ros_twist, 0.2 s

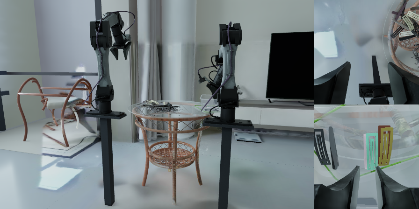R 292 -246 52, -5 40 -92, 100 1 -5, 25. L 295 350 308, 54 -1 -84, -3 -100 -1, 59. Camera -959 -281 252, 94 29 -18, 30 -95 0

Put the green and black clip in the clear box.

right_twist: {linear: {x: 0.008, y: 0.008, z: 0.173}, angular: {x: 0.13, y: -0.04, z: 0.00}}
right_gripper: {position: 0.028}
left_twist: {linear: {x: 0.000, y: 0.000, z: 0.000}, angular: {x: 0.00, y: 0.00, z: 0.00}}
left_gripper: {position: 0.061}
